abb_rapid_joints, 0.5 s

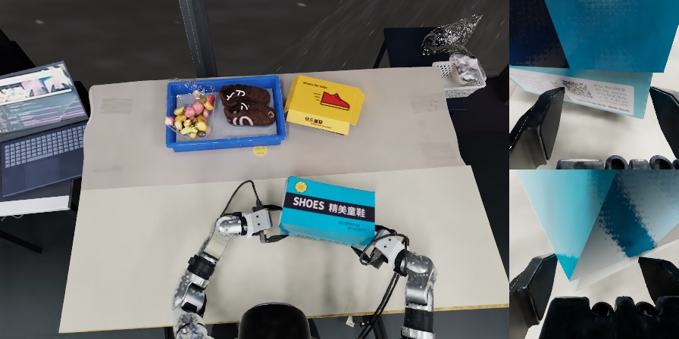R joints -5 -54 -18 2 19 14 66, 292 -256 75, 61 58 -54, 76 -63 18, 70. L joints -49 26 -29 20 -15 9 -57, 341 -43 68, 18 -91 -37, -98 -12 -18, 69. Camera 38 23 1063, 42 1 -91, -2 -100 -2
T_ROB_R: MoveAbsJ [-5.0,-53.8,-18.4,2.3,18.7,13.8,66.2], vmax, fine, tool0;
T_ROB_R: g_MoveTo 69.9;
T_ROB_L: MoveAbsJ [-48.7,26.1,-29.3,19.8,-15.4,8.5,-57.3], vmax, fine, tool0;
T_ROB_L: g_MoveTo 68.9;

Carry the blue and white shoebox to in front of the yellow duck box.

T_ROB_R: MoveAbsJ [-6.5,-48.2,-13.3,12.3,13.9,0.3,65.8], vmax, fine, tool0;
T_ROB_R: g_MoveTo 65.5;
T_ROB_L: MoveAbsJ [-48.4,20.5,-31.6,34.7,-12.0,-7.6,-58.7], vmax, fine, tool0;
T_ROB_L: g_MoveTo 67.8;
